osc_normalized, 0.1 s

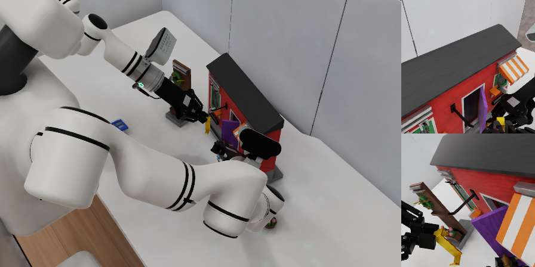R 419 -31 92, 37 81 -46, 65 -58 -50, 12. L 388 12 178, 50 -60 -63, -78 -63 -1, 9. Camera -104 -627 989, 41 54 -73, 80 -60 0

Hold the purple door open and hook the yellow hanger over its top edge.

[-0.008, 0.002, -0.001, -0.003, -0.004, 0.010, 0.83, 0.017, -0.010, 0.012, -0.002, 0.001, 0.005, 0.91]
